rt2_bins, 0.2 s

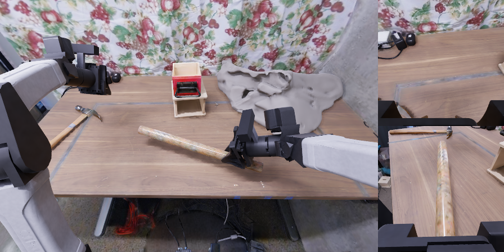R 312 -94 74, 32 80 -51, 93 -36 3, 30. L 548 355 166, 80 -9 -60, -12 -99 -2, 42. Camera 6 23 545, 69 1 -73, 0 -100 -1

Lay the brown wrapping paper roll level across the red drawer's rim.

0 130 127 141 129 129 122 255 120 144 120 129 135 124 111
